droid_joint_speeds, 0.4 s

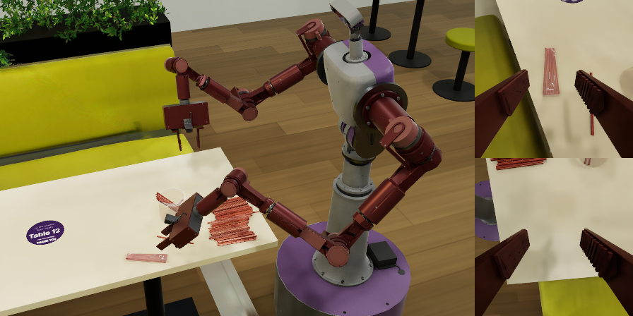R joints 162 -88 -91 -70 28 127 -74, 594 -187 130, 0 34 -94, 100 2 0, 60. L joints 33 82 -55 -82 -20 74 -16, 746 243 84, 65 -23 -72, -33 -94 0, 56. Base. Camera 821 1532 1255, -19 -80 -56, -97 23 0

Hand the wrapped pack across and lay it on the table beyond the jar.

[0.00, 0.00, 0.00, 0.00, 0.00, 0.00, 0.00, 0.35, 0.00, 0.00, 0.00, -0.02, 0.00, 0.02, 0.00, 0.41, 0.000, 0.000, 0.000]
